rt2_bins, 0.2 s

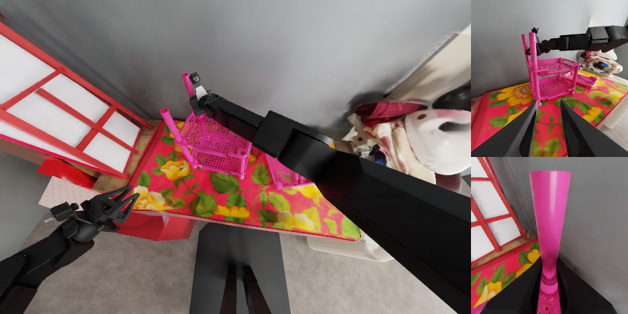R 720 206 311, 68 67 -29, 70 -71 1, 21. L 327 336 280, 79 -61 -5, -61 -79 0, 36. Base. Camera 218 27 671, 51 0 -86, 0 -100 0

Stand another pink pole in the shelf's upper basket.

0 128 128 125 128 128 128 255 128 128 128 128 128 128 164 128 128 128
